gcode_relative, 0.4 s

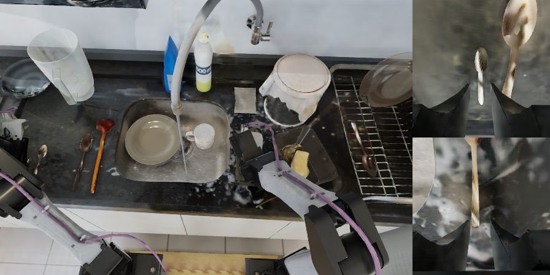R 271 -114 22, 40 0 -92, -1 -100 -1, 25. L 276 603 19, 20 0 -98, 0 -100 0, 25. Camera -32 0 849, 48 1 -88, 4 -100 1

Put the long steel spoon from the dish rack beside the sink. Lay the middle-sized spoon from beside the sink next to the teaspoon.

T1 G91 G1 X1.8 Y1.1 Z6.0 A0.5 B-1.3 C-0.1 S25.2
T2 G91 G1 X1.8 Y2.4 Z13.6 A1.8 B-1.1 C-0.1 S25.4
